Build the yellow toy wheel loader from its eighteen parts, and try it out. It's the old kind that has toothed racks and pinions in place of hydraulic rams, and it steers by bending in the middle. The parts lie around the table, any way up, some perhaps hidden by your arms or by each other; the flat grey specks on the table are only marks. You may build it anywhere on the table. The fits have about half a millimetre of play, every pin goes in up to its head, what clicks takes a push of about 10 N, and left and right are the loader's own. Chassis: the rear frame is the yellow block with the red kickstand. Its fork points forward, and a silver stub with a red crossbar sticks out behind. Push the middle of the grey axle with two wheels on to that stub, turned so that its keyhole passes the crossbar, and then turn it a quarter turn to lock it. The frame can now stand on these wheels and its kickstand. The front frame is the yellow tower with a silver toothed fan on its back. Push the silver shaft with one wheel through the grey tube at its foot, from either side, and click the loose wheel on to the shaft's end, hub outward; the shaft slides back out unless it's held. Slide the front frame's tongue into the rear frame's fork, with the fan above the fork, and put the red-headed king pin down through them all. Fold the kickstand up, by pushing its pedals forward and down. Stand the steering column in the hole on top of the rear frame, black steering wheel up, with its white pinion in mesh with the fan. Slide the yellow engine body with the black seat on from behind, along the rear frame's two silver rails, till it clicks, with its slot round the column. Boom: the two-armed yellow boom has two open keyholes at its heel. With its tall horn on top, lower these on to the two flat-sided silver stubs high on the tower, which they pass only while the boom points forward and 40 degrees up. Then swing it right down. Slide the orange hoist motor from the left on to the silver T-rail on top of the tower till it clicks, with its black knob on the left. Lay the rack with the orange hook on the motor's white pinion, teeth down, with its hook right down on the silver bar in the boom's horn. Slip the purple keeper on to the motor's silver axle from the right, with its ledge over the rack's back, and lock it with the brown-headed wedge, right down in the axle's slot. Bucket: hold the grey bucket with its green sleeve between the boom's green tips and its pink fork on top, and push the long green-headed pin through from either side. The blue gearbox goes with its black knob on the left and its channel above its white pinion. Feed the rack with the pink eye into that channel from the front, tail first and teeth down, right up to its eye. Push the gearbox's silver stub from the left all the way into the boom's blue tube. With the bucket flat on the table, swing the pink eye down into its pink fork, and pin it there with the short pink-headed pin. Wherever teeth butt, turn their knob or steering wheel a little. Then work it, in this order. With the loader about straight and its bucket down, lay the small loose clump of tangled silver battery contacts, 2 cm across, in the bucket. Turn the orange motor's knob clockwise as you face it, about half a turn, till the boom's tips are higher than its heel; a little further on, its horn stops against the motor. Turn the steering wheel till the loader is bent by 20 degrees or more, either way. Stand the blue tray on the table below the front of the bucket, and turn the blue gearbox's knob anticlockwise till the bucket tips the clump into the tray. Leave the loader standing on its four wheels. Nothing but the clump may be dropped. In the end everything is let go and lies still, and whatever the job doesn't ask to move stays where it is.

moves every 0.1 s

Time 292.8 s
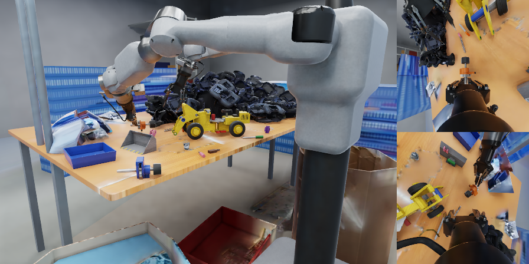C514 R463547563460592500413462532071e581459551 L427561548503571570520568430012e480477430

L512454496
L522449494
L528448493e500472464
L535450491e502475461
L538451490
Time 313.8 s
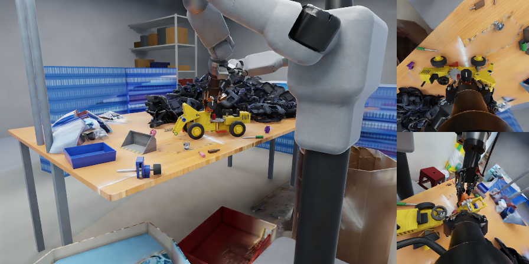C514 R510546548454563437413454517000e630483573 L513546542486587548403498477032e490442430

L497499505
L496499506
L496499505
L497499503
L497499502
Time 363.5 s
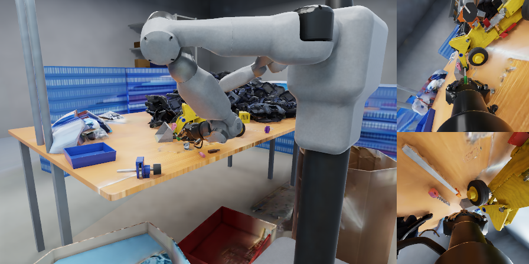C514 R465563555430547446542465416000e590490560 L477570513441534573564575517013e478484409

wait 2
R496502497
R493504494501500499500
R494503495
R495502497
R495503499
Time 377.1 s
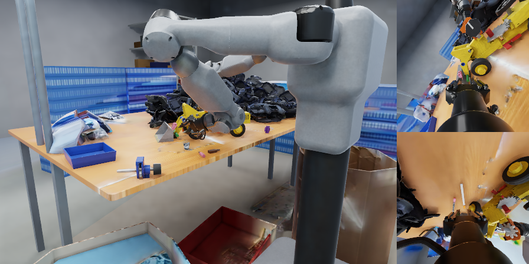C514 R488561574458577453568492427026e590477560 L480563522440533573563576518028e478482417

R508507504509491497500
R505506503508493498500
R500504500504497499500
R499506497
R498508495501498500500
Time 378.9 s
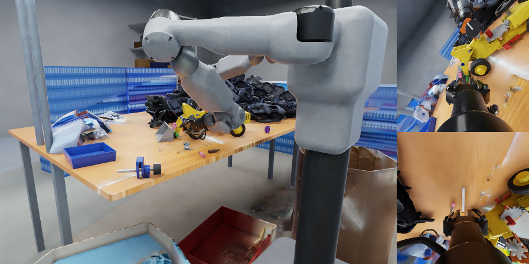C514 R488570572465583457574497433026e586479558 L480563522440533573563575518028e478482417

R496505496
R496503498
R497504498
R497506496
R496506496
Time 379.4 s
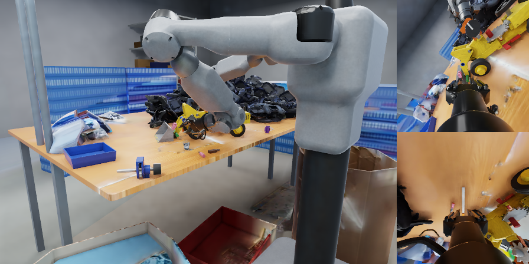C514 R487573570466583457574496433026e584481556 L480563522440533573563575518028e478482417

R495506496
R496504497
R497501498499500500474
R498499499500500500474
R498499500500500500483
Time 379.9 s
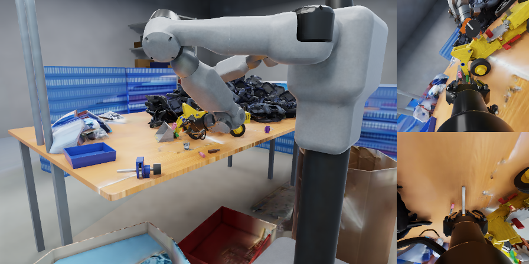C514 R486574569466583457574496433009e583482556 L480563522440533573563575518028e478482417

R499499499500500500492
R499500500500500500492
R499500499500500501492
hold
hold
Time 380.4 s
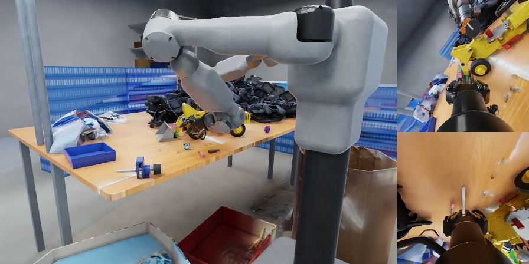C514 R486574569465583457574496433009e583482556 L480563522440533573563575518028e478482417

hold
hold
R500495500
R500490500
R501477501500501500492
R501468502500502500492
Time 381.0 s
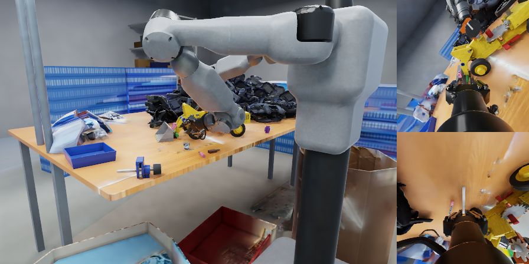C514 R487569570465583457574496432009e586478557 L480563522440533573563575518028e478482417

R505465506501504501492
R510467508501505501492
R521471514500507500492
R527474519501508500492
R530491522501508500492
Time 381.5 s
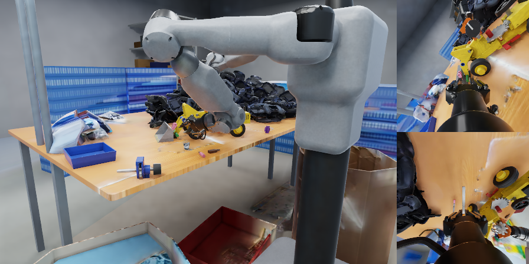C514 R495555578459584463565498424009e600464564 L480563522440533573563575518028e478482417

R528505519501507501492e537496514
R524512513500506500492e530502512
R516516508500505500492
R510520505500504500492
R510522504500504500492
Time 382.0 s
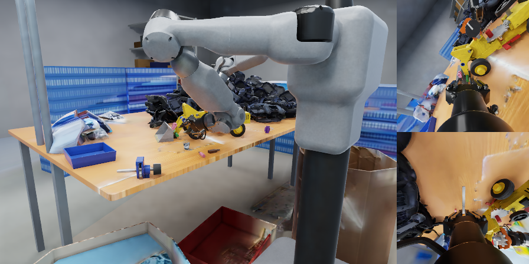C514 R505562584455584469557500418009e611465568 L480563522440533573563575518028e478482417

R509519505500504500492
R505512502
R503510501
R501510502
R500510502
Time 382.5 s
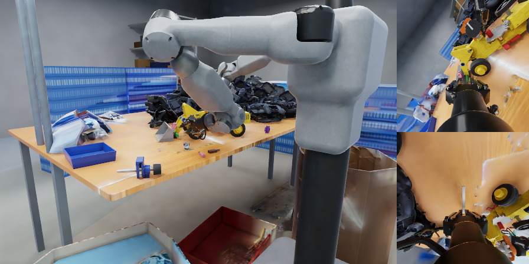C514 R507568585454584469555499416009e613468569 L480563522440533573563575518028e478482417

R500508503
R499507501
R499507502
R499507501
R499504502
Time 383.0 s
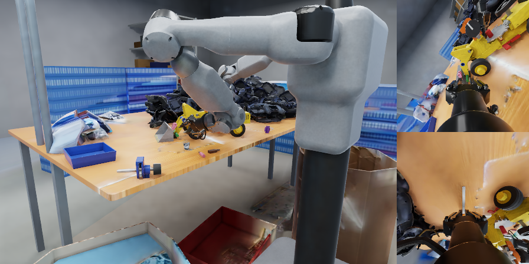C514 R507571585454584470555499416009e612469569 L480563522440533573563575518028e478482417

R500502502
hold
hold
R499503502503502501492
R500505503504502503492
R502506498
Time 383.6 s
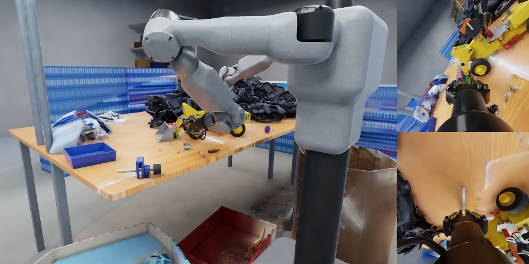C514 R506573586452584473553504415009e614469569 L480563522440533573563575518028e478482417

R501506499
R500507499
R499508500
R499504501
R500500500
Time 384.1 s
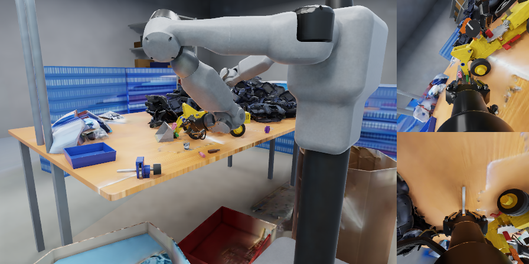C514 R506574586451583473553504416009e614470570 L480563522440533573563575518028e478482417

R500500500
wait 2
R500500500500500500517
R500500500500500500517
R500500500500500500515
R500500500500500500505
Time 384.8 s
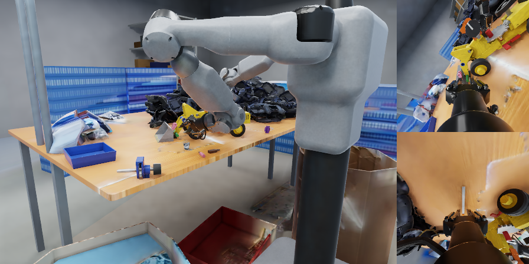C514 R506574586451583473553504415024e614470570 L480563522440533573563575518028e478482417

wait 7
R502497501
R504494502
R508486505
R512480507
R510483506496500505500
